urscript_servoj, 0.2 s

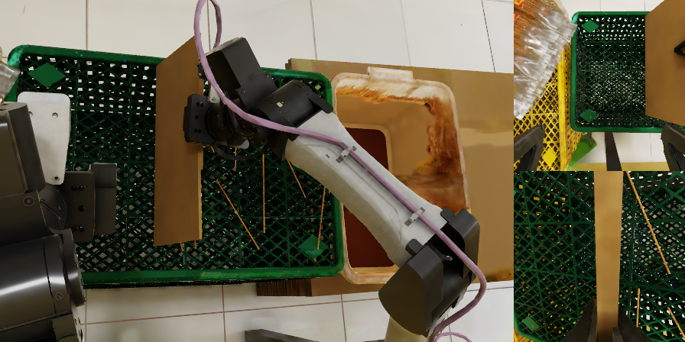R joints 34 125 104 -49 -9 40, 404 76 114, 20 32 -93, -4 -94 -34, 6. L joints 12 74 91 -79 6 11, 276 269 322, 47 0 -88, -2 -100 0, 90. Camera 160 211 862, 22 -29 -93, -7 -96 29
servoj([0.5988, 2.1828, 1.8225, -0.8544, -0.1540, 0.6989]) # right
rq_move(237) # right
servoj([0.2043, 1.2942, 1.5925, -1.3809, 0.0982, 0.1941]) # left
rq_move(0) # left

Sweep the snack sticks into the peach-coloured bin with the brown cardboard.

servoj([0.5061, 2.0930, 1.6815, -0.8836, -0.1091, 0.5681]) # right
rq_move(255) # right
